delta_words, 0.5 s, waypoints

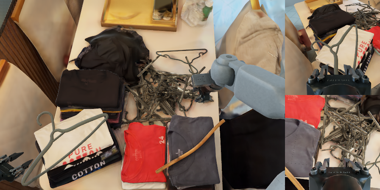R 220 1020 517, -16 97 19, -13 -22 97, 38. L -422 981 250, 33 71 62, 85 6 -53, 45. Camera 1227, 0 89 46, 100 0 0

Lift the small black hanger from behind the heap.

R left 5 down 73 away 180 tipaway 19 cw 27 tipleft 9 close 4 L tipaway 0 open 1
